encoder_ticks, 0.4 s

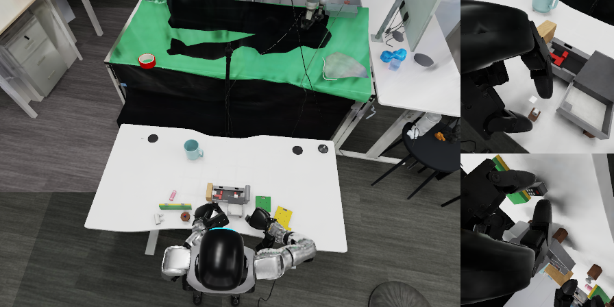R joints -31 -57 86 11 -63 13 -38, 249 -143 11, 39 -8 -92, 21 98 0, 22, tips -9 70 130, -8 102 129, -48 45 63. L joints 2 14 -37 -13 34 43 6, 238 31 51, 0 -54 -84, -100 3 -2, 34, tips 5 -67 132, 5 -106 131, -40 -46 63. Camera -133 -16 1255, 51 1 -86, 5 -100 2
1700,1397,3028,2172,1333,2193,1612,22,-9,70,130,-8,102,129,-48,45,63,2074,2209,1622,1905,2431,2536,2113,34,5,-67,132,5,-106,131,-40,-46,63

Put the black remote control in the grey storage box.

1701,1402,3030,2177,1327,2195,1616,0,-8,76,129,-6,97,127,-48,45,63,2074,2209,1622,1905,2431,2536,2113,40,5,-68,132,6,-105,131,-40,-46,63
